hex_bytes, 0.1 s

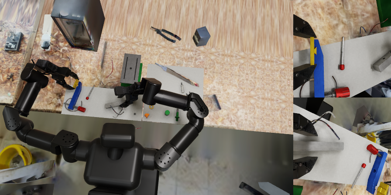R -159 1379 373, -53 84 -10, -19 -1 98, 49. L -457 1381 490, 42 90 -13, -32 1 -95, 60. Camera 1445, 0 96 28, 100 0 0

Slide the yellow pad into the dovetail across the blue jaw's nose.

80080080080080080083F7F980281A800800800CFD
